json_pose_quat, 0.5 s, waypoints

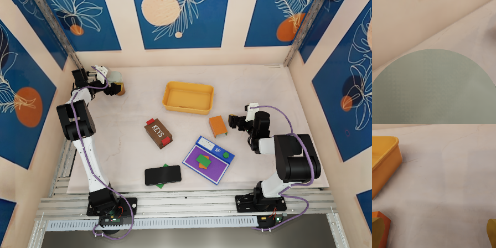R 385 -273 74, 87 19 -45, 14 -98 -15, 93. L 612 352 93, 66 -67 -34, -72 -70 -1, 81. Camera -172 -12 961, 51 0 -86, -2 -100 -2
{"right": {"position": [0.385, -0.273, 0.074], "rotation": [0.102, -0.850, -0.019, -0.516], "gripper": 0.093}, "left": {"position": [0.612, 0.352, 0.093], "rotation": [0.219, 0.754, -0.321, 0.530], "gripper": 0.081}}

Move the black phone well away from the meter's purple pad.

{"left": {"position": [0.609, 0.351, 0.078], "rotation": [0.225, 0.760, -0.314, 0.523], "gripper": 0.093}}
